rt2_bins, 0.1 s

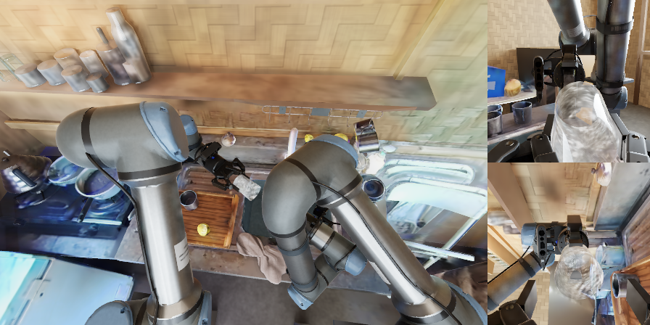R 394 -22 386, 56 83 -1, 1 -2 -100, 82. L 445 79 386, -56 -83 -1, -83 56 0, 52. Camera 74 2 1055, 57 10 -82, 12 -99 -4

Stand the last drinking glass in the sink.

0 134 132 128 127 128 127 17 128 128 128 128 128 128 220
